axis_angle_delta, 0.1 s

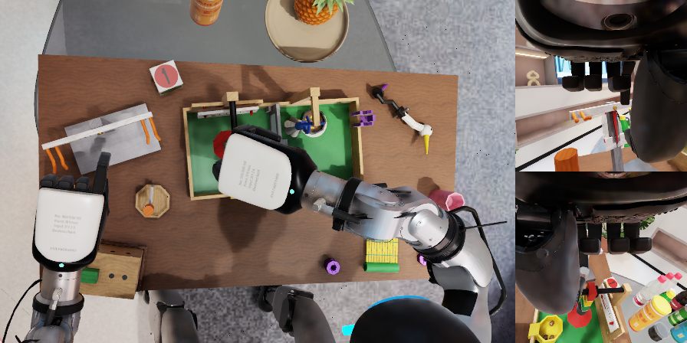R 297 93 359, 28 13 -95, -19 -96 -19, 13, tips -29 -83 201, -27 -112 212, -11 -72 124, 12 -75 124, 33 -86 130. L 281 296 305, 67 -18 -72, 70 -16 70, 42, tips 3 74 201, 4 133 209, 10 76 122, 32 81 120, 54 87 122. Camera 314 189 1016, -4 -18 -98, 3 -98 18

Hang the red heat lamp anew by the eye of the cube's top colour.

right position: 0.0 0.1 -0.6; rotation: 0.61 -0.15 0.78 0.4; gripper: 0.0; thumb: 0.0 0.0 0.0; index: 0.0 0.0 0.0; ring: 0.0 0.0 0.0
left position: 0.0 0.0 0.0; gripper: 4.9; thumb: 0.0 0.1 0.0; index: 0.0 -0.1 0.0
